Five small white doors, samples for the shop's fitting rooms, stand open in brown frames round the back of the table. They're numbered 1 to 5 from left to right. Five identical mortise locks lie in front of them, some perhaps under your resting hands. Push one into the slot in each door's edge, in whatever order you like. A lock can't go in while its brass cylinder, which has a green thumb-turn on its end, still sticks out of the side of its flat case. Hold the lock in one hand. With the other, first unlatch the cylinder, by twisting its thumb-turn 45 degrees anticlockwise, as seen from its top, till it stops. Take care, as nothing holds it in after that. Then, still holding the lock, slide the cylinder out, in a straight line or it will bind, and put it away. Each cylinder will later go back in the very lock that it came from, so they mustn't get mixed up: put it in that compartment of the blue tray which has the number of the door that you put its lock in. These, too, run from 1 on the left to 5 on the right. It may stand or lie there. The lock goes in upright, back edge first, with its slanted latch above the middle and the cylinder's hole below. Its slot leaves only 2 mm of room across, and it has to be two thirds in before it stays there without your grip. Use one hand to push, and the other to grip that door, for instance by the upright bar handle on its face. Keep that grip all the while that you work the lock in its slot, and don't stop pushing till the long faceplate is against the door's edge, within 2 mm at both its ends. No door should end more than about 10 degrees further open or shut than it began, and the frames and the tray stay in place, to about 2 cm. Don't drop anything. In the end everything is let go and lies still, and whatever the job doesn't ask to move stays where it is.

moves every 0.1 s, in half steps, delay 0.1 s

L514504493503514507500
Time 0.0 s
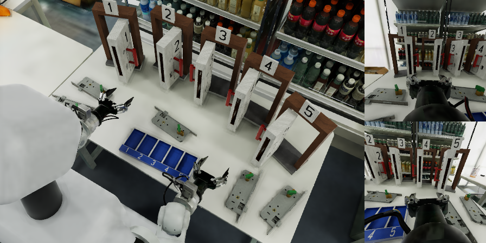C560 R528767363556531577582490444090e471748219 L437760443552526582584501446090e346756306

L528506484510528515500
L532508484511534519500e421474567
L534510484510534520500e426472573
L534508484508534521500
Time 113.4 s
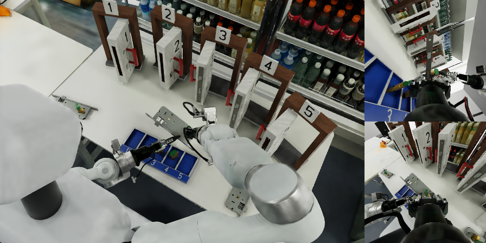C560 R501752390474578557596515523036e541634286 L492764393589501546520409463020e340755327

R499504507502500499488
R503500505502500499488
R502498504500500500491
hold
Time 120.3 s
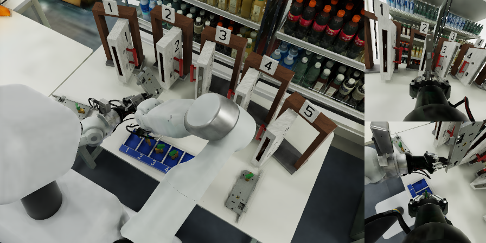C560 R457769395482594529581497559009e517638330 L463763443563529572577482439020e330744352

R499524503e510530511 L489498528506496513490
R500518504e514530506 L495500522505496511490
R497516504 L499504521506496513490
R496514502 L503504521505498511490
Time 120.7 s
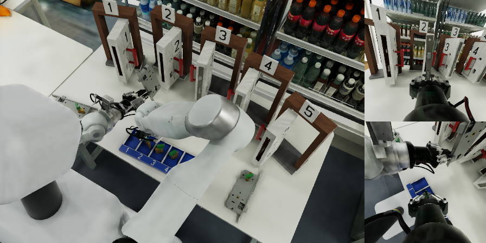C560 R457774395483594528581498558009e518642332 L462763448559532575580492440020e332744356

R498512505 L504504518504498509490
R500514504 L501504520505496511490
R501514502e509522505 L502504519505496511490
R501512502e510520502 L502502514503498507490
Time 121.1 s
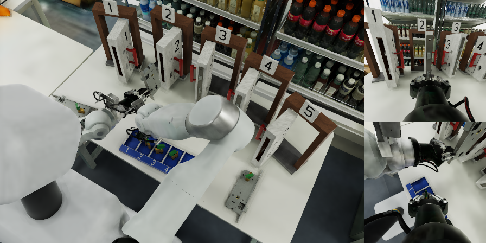C560 R457777395483594528581498558009e518645333 L463764451555534576581500441020e335744358

R497504504 L500500509
R497502504 L496498506
L496498506
L496498506
L498498505
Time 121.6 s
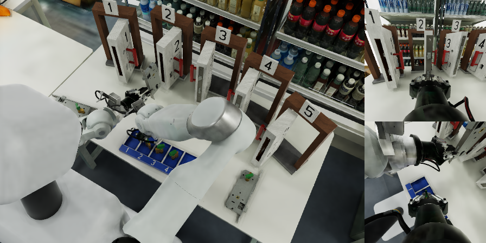C560 R457777396483594528581498558009e520646333 L463765451554534577581502441020e336745359

hold
hold
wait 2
R498502501500500500521
R498502501500500500521
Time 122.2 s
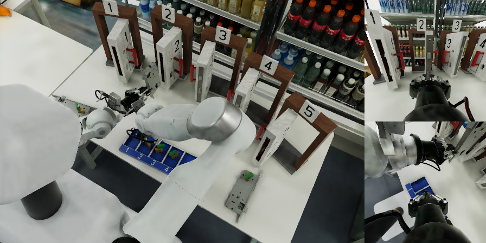C560 R457777396483594528581498558010e520646333 L463764452554534577581503442020e336745359

R498502501500500500518
R498500501500500500506
hold
hold
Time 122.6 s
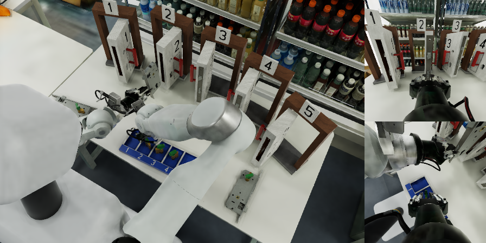C560 R457778396483594528581498558029e520646333 L463764452554534577581503442020e336745359

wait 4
R506470490
R512438483
R521410497512512501500
R523404507519522502500
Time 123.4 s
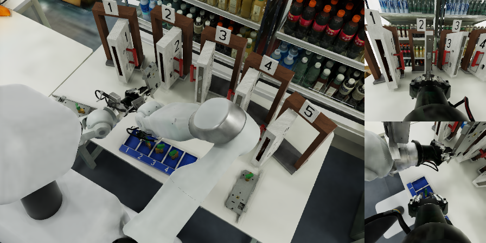C560 R459770394483594530583497556029e521642329 L463764452554534577581502442020e336745359

R528414526521526503500
R532422549523528502500
R537436567524528504500
R536442574524528504500
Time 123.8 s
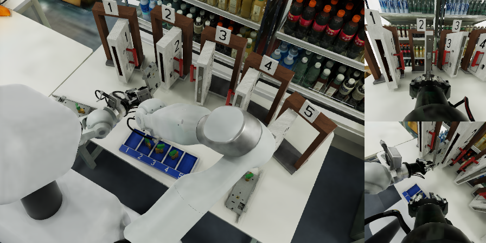C560 R465754401489588546592491538029e525635320 L463764452554534577581502442020e336745359

R537456569522526505500
R531462565521522503500
R529474551517520503500
R525476552517518503500e510522506
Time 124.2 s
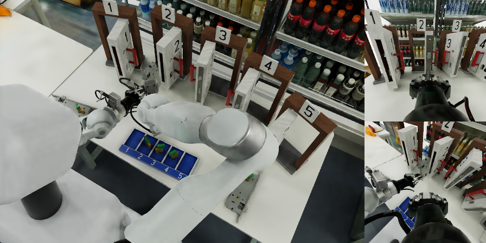C560 R472745414497579561597489520029e527635318 L463764452554534577581502442020e336745359

R528476558517520503500e511528510
R525480552515518504500
R526482554518518505500
R529482559520520504500
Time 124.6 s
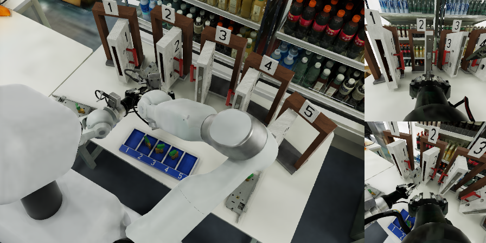C560 R478740425504571570599489505029e528639320 L463764452554534577581502442020e336745359

R525488552515518504500
R524490555517516503500
R529494564519518502500e502546528
R526498554517518503500e503550525
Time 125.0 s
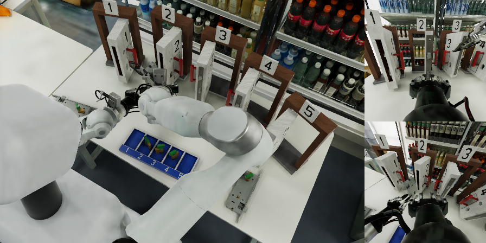C560 R483738436513562578599491491029e527644325 L463764452554534577581502442020e336745359

R522508556518518505500
R522512560519518502500
R522518556516516501500
R518520547510510502500e496554524
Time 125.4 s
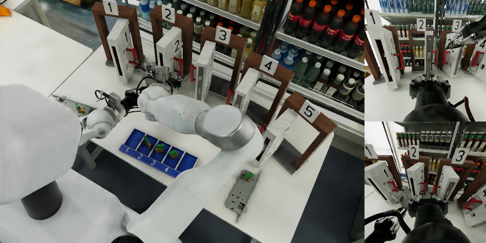C560 R487739447522552583597496477029e525654331 L463764452554534577581502442020e336745359

R517522536503504501500e504552513
R514520529501504502500
R511512523
R502510519
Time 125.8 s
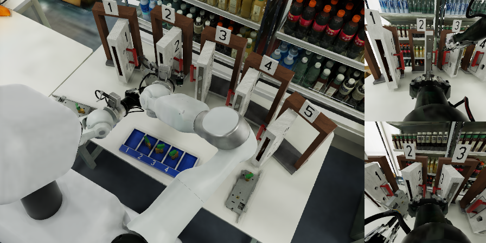C560 R490743454525550583596497473029e525662335 L463764452554534577581502442020e336745359

R502506517503500501500e504530503
R502508514e507534501
R507512510
R511508513
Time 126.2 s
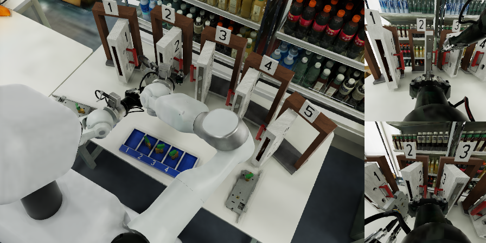C560 R490745457525549584596497473029e524666336 L463764452554534577581502442020e336745359

R506504513502502499500
R500502509e503520501
Re505516497
hold
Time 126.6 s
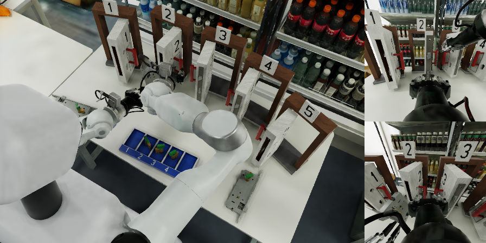C560 R491745459525548584596497473029e524669337 L463764452554534577581502442020e336745359

R506500499
R506500499
R504500498
hold
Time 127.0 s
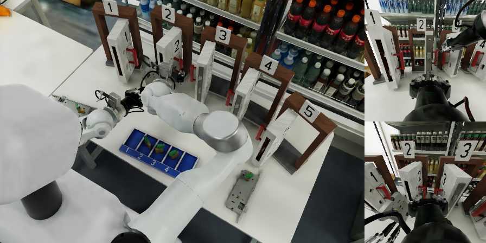C560 R491745459526548584596497472029e524670336 L463764452554534577581503442020e336745359

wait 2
R502512519500496500500 L502500499502498499490
R506520535 L504498500501496497490
R509518527 L504500498
R505516524500498500500e497530504 L503500501
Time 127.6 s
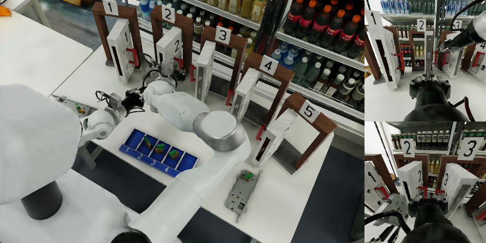C560 R492747463524548584596497474029e523672337 L463764452553533578582502443020e337745359

R503516525e497534504
R504518522 L502498504502498499490
R502512519 L502498504
R499508516
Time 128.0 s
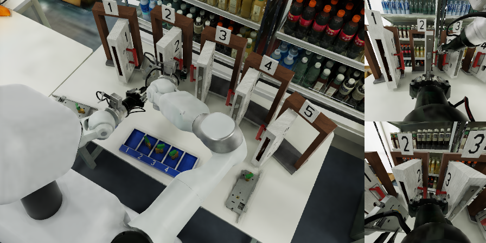C560 R493750467524548584597497474029e522677338 L463764452553533578582502444020e338746359

R501508515 L502498504
R499506512 L502496504
R499506512e498518501 L502498504
R500508513e496518502 L502500504
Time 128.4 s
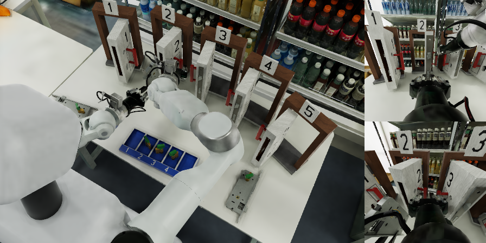C560 R494752470524548585597497474029e521678340 L464764453553533578583502444020e338746359

R500506509
R497502504500498500493 L504500503
R495500503500498500493 L504500503
R496500502500498500483
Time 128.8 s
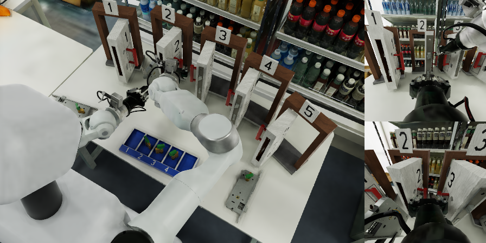C560 R494753471523548585597498475026e521680340 L464764453552533579583502444020e339746359

R496500502500498500486
R498500501500500500491
R500500500500500500494
R500500500500500500494
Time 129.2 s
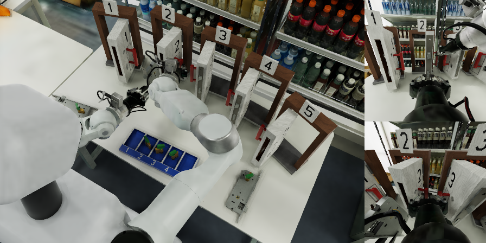C560 R494753471523548585597498475016e521680340 L464764453553533579583502444020e339746359

R500500500500500500494
R500500500500500500504
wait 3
L504500498
L506500495
L508500498
L504500503
L502498508
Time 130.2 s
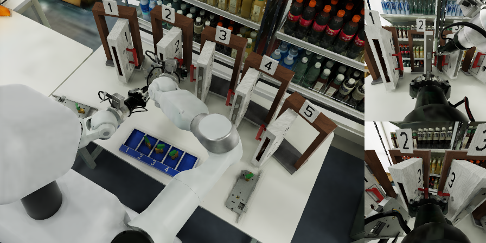C560 R494753471523548585597498475016e521680340 L466764453553532578583502444020e340747359

L502500508
L502500504
hold
hold
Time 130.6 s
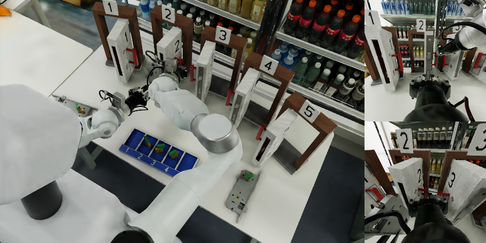C560 R494753471523548585597498475016e521680340 L466764454553532579583502444020e341747360

hold
L502502504
L505502506
L505502506
L505500506
L503500507
L503500507
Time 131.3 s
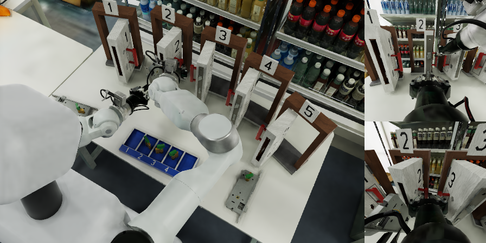C560 R494753471523548585597498475016e521680340 L467764455553533579583502444020e342747361

L506500508498500501490
L507498510496498502490
L507496510
L506494513496498502490
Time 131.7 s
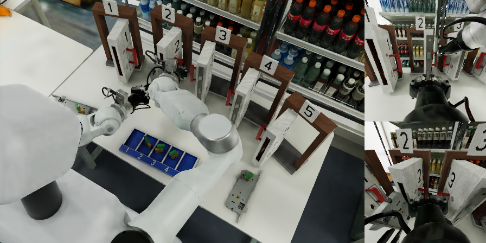C560 R494753471523548585597498475016e521680340 L468764457552534578583502444020e344747362

L506496513
L504494513496500502490
L503498512
L507494514496498502490
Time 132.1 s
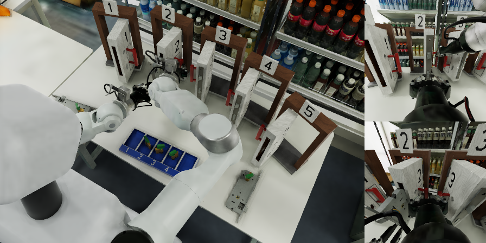C560 R494753471523548585597498475016e521680340 L470764459551537577583502444020e346747364

L506496513e509490524
L506494513496498502490e505484529
L506496513495500504490
L505494511
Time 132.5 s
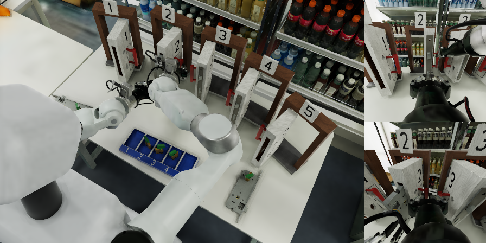C560 R494753471523548585597498475016e521680340 L471764461550540577583502445020e348746367

L504494513496498502490
L506498513
L506494513496498502490e505482529
L503498512e501476535
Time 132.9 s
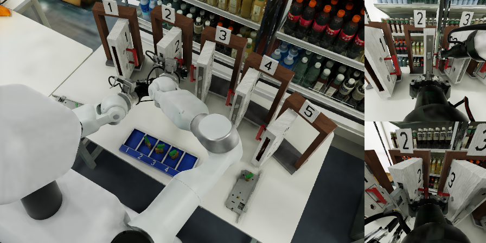C560 R494753471523548585597498475016e521680340 L472763463549543576584501445020e351745370

L507494514499500503490
L503498512
L505498511497498504490
L506500513e507480528
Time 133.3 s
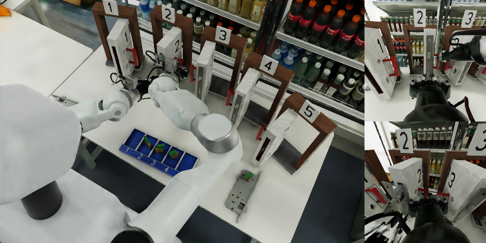C560 R494753471523548585597498475016e521680340 L474763465548545575584502445020e351742375

L508494512e502474532
L500500509
L497510504
L496512502
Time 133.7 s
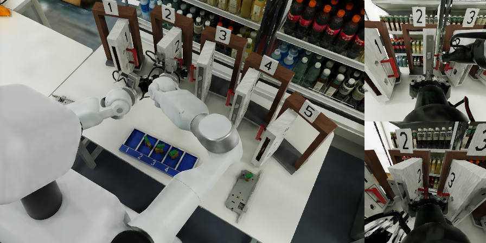C560 R494753471523548585597498475016e521680340 L475763466548546575584502446020e352739378

L496506502e495492509
L496504502e495492509
L496504502
L496504502
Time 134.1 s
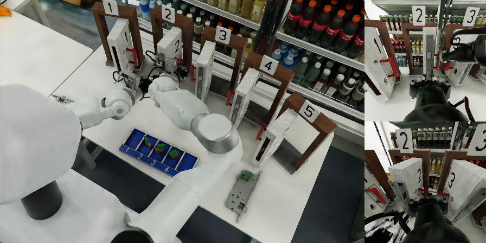C560 R494753471523548585597498475016e521680340 L475763466548546575584502446020e352739379

L496504502
L496504502
L496504502
L496504500
L496504500
L497504499
L499504498
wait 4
L500502500498500501538
L500502500498500501538
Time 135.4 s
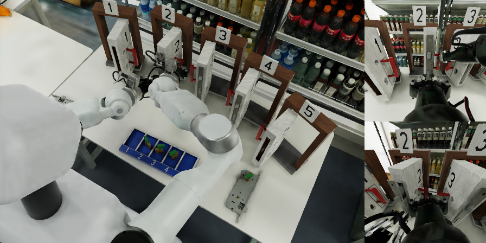C560 R494753471523548585597498475016e521680340 L475764466547546575584502446022e352738379

L500500500498500501533
L503498501500500500514
L503496501
hold
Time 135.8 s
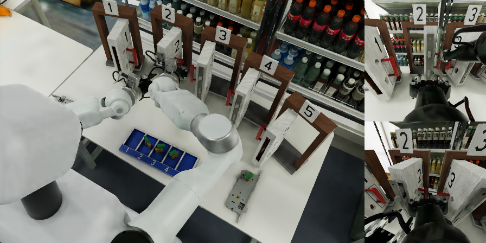C560 R494753471523548585597498475016e521680340 L474764466547547575584503446057e352739379

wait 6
L516498523514500491500
L531496547525500483500
L531512550527500483500
L527512547524500486500
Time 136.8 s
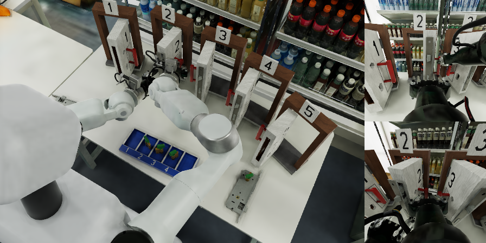C560 R494753471523548585597498475016e521680340 L479761472551532580584501446057e354739379

L516514534516498492500
L514508529513498494500
L515506526511500495500
L510508522509500496500
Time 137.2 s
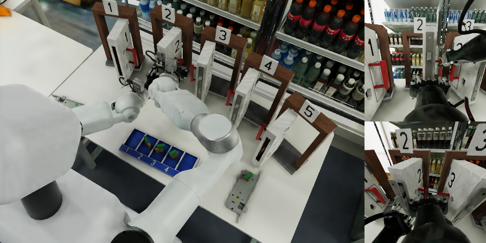C560 R494753471523548585597498475016e521680340 L483761479552518583584502446057e359741379

L507506519
L507506514
L504500509
L504500509
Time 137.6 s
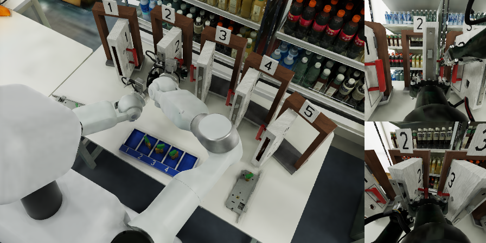C560 R494753471523548585597498475016e521680340 L485762482553515584584502447057e363742379

L506502513
L505502511
L504502509
L504502509
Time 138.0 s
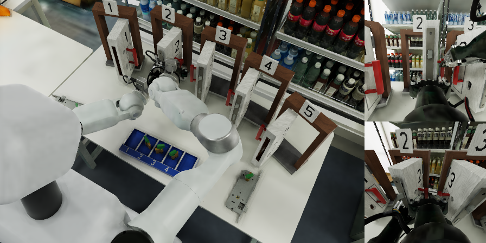C560 R494753471523548585597498475016e521680340 L486762484553514584584502447057e364741380

L503502507
hold
hold
hold
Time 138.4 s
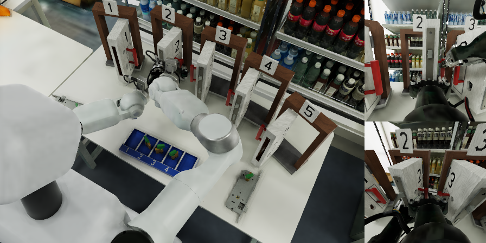C560 R494753471523548585597498475016e521680340 L487762485553514584585502447057e365741380

L498502496
L494502492
L487502482496500502500
L476508474494500505500
R500500500500500500514 L470504461490500507500
L465502450488500508500
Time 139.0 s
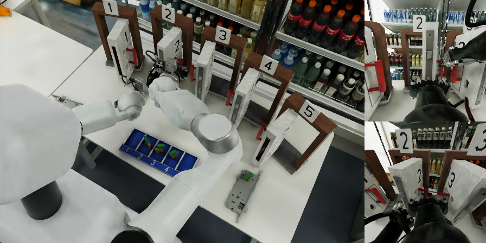C560 R494753471523548585597498475017e521680340 L484762481552518583584502446057e361741380

L466500448492500506500
R504500500499502498495 L471502454493500503500
R504500500499502498493 L475504461495500503500
R504500500500500500495 L481502474
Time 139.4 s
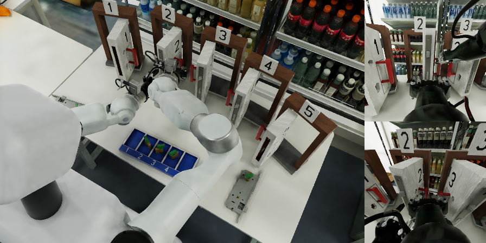C560 R493753471523548585597498475025e521680340 L479762472552525582584502446057e354741377

R507500501500500500508 L483504479497500504500e483508484
R506500499500502500509 L484506481
R502500499500500500507 L484502485
L484506485
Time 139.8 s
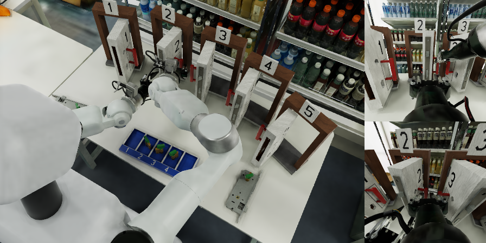C560 R494753471523548585597498475030e521680340 L476762468552527581584502446057e351741375

L485504487
Re503510496 L487504486498498501500
Re503510496 L488504488
L489504492
